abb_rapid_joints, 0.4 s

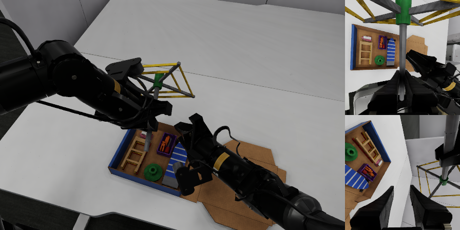R joints 37 90 -39 -29 -26 -67, 305 -6 202, 58 72 -38, 25 29 93, 33. L joints -38 84 -75 -10 58 -42, 268 55 265, 27 -40 -88, 1 -91 41, 10. Camera 5 -61 689, 57 15 -81, 25 -97 0
T_ROB_R: MoveAbsJ [37.4,90.0,-38.6,-28.6,-26.0,-67.3], vmax, fine, tool0;
T_ROB_R: g_MoveTo 33.4;
T_ROB_L: MoveAbsJ [-38.2,83.8,-75.1,-9.7,58.1,-41.7], vmax, fine, tool0;
T_ROB_L: g_MoveTo 9.7;

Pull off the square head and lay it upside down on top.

T_ROB_R: MoveAbsJ [26.1,86.8,-39.4,-51.0,-41.9,-62.8], vmax, fine, tool0;
T_ROB_R: g_MoveTo 34.4;
T_ROB_L: MoveAbsJ [-42.1,87.2,-78.9,-7.5,56.3,-46.0], vmax, fine, tool0;
T_ROB_L: g_MoveTo 0.0;
